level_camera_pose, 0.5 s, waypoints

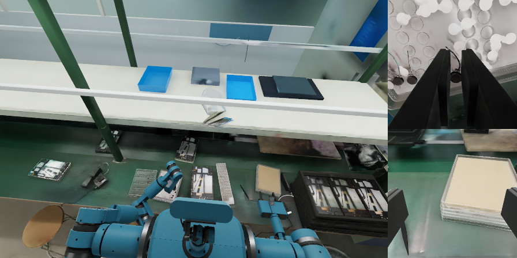R 486 1112 458, 10 34 94, 99 -2 -10, 72. L -114 1186 530, -1 100 0, 50 1 87, 8. Camera 1252, 2 74 67, 100 -2 0
R621778365510534594599498490072 L471796382499600500550501587008

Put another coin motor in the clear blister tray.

L433794391499600500541501591002
